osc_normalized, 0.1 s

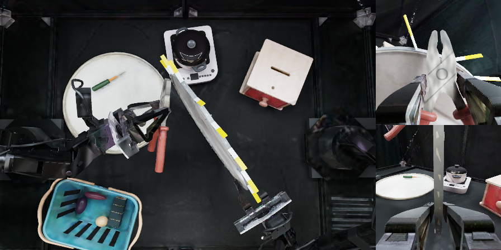R -85 -139 149, 84 52 -15, 53 -85 2, 10. L 78 54 323, 53 -85 1, -48 -29 83, 33. Camera -2 8 857, 9 -2 -100, -1 -100 1

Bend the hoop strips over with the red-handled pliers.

[0.000, 0.000, 0.000, 0.000, 0.000, 0.000, 1.00, 0.026, 0.012, -0.013, -0.022, 0.034, 0.000, 1.00]
